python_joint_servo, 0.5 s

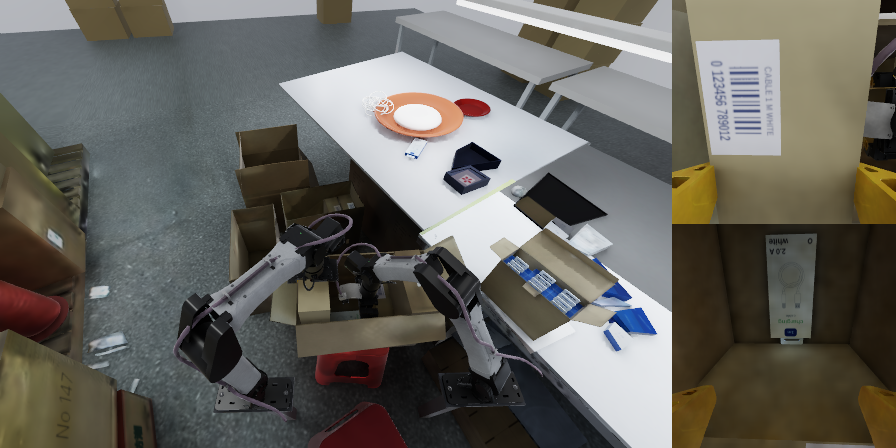R joints 43 129 80 -38 -6 -50, 282 -16 -60, -4 13 -99, 100 7 -3, 93. L joints -38 92 83 -72 -12 -40, 271 143 171, 26 8 -96, 6 -100 -7, 81. Camera -111 65 869, 63 1 -77, -2 -100 -3
right.servo_j([0.759, 2.251, 1.404, -0.669, -0.111, -0.876])
right.gripper.move(0.093)
left.servo_j([-0.665, 1.599, 1.446, -1.264, -0.217, -0.701])
left.gripper.move(0.081)

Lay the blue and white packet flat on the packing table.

right.servo_j([0.803, 2.386, 1.456, -0.593, -0.089, -0.824])
right.gripper.move(0.094)
left.gripper.move(0.076)
